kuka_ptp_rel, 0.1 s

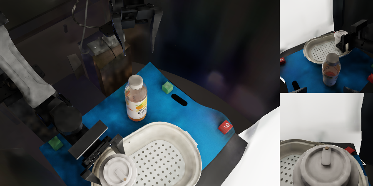R joints 7 113 54 41 -1 0, 517 -188 60, 95 12 -30, 12 -99 -1, 74. L joints -28 71 57 -14 5 2, 329 60 212, 74 -49 -45, -55 -83 0, 74. Camera 653 -232 670, -40 36 -84, 68 74 0

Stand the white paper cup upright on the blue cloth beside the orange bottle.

R: PTP_REL {A1 -0.03, A2 -0.10, A3 0.13, A4 -0.47, A5 -0.14, A6 0.16}
R: GRIP(69.0)
L: GRIP(73.7)
